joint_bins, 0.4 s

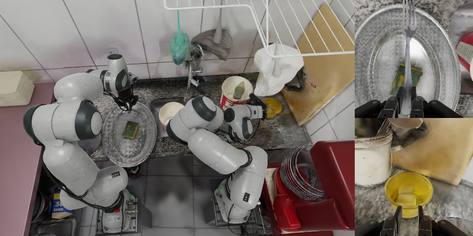R joints -117 -56 120 -159 28 204 54, 438 -555 249, 36 -76 -54, -88 -47 8, 29. L joints 19 9 -27 -127 3 124 -14, 483 235 291, -19 1 -98, 5 -100 -2, 17. Camera -194 -17 1358, 48 -2 -87, -6 -100 -1

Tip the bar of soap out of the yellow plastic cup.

108 131 128 141 117 129 122 85 128 128 128 128 128 128 128 1
